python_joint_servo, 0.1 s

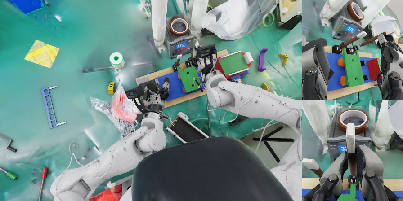R joints -16 -28 -15 -102 4 35 -25, 554 -273 186, 96 9 -25, 9 -100 -1, 13. L joints 56 -72 -18 -105 -5 42 34, 439 -73 223, 90 -39 -21, -13 -68 72, 70. Camera 193 25 1044, 21 -5 -98, -25 -97 0
right.servo_j([-0.282, -0.490, -0.257, -1.778, 0.067, 0.616, -0.445])
right.gripper.move(0.013)
left.servo_j([0.970, -1.264, -0.310, -1.840, -0.080, 0.737, 0.596])
left.gripper.move(0.070)

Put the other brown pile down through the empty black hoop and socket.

right.servo_j([-0.300, -0.503, -0.259, -1.756, 0.071, 0.607, -0.460])
right.gripper.move(0.000)
